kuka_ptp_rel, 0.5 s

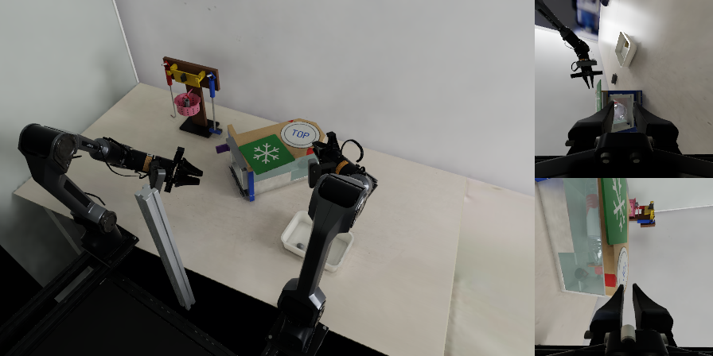R joints -8 110 -62 -76 -61 -43, 463 -168 196, 61 77 -21, 15 15 98, 13. L joints 10 82 -21 87 -60 43, 236 118 159, 37 -84 -39, -29 29 -91, 29. Camera -352 -370 993, 60 27 -75, 41 -91 0

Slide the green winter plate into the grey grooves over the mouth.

R: PTP_REL {A1 -0.30, A2 -0.28, A3 0.36, A4 -0.16, A5 -0.22, A6 -0.06}
R: GRIP(11.4)
L: GRIP(30.4)
